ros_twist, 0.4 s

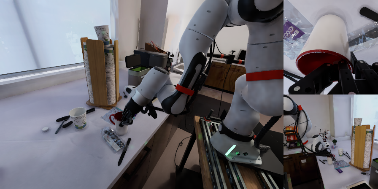R 551 135 90, 45 16 -88, -45 89 -7, 13. Camera 345 552 520, 23 -85 -47, -95 -30 8

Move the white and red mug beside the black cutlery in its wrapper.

twist: {linear: {x: 0.002, y: 0.003, z: -0.001}, angular: {x: 0.00, y: 0.00, z: 0.00}}
gripper: {position: 0.000}
